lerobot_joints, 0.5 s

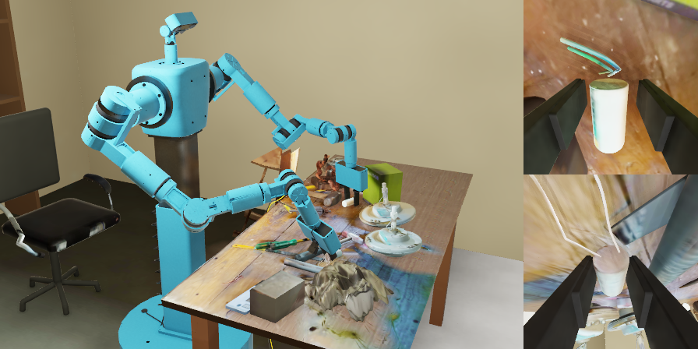R joints 145 -90 43 56 49 -70 -16, 624 -146 25, 25 45 -86, -81 59 8, 26. L joints -133 -83 140 -68 -30 94 -97, 604 334 18, 7 8 -99, 82 -57 1, 42. Camera 947 -1678 864, -32 88 -34, 94 34 0
{"right_j1.pos": 144.9, "right_j2.pos": -90.5, "right_j3.pos": 43.4, "right_j4.pos": 56.3, "right_j5.pos": 49.4, "right_j6.pos": -70.2, "right_j7.pos": -15.9, "right_grip.pos": 36, "left_j1.pos": -132.8, "left_j2.pos": -82.8, "left_j3.pos": 140.1, "left_j4.pos": -68.2, "left_j5.pos": -29.6, "left_j6.pos": 94.2, "left_j7.pos": -96.6, "left_grip.pos": 59}

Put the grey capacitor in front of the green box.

{"right_j1.pos": 146.2, "right_j2.pos": -90.7, "right_j3.pos": 43.3, "right_j4.pos": 60.1, "right_j5.pos": 49.0, "right_j6.pos": -73.7, "right_j7.pos": -12.3, "right_grip.pos": 24, "left_j1.pos": -134.6, "left_j2.pos": -83.5, "left_j3.pos": 140.0, "left_j4.pos": -70.8, "left_j5.pos": -30.6, "left_j6.pos": 98.6, "left_j7.pos": -98.3, "left_grip.pos": 70}
